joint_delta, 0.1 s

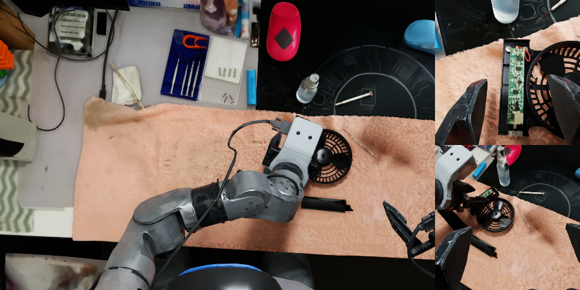R joints 28 -38 -71 -47 35 69 69, 159 -279 199, 74 33 -58, 37 -93 -5, 82. L joints -55 -4 -65 14 -84 32 69, 271 -137 46, 61 -28 -74, -43 -90 -1, 50. Camera 110 9 980, 17 -1 -98, -6 -100 0

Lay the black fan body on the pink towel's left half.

L509499484517521485477499
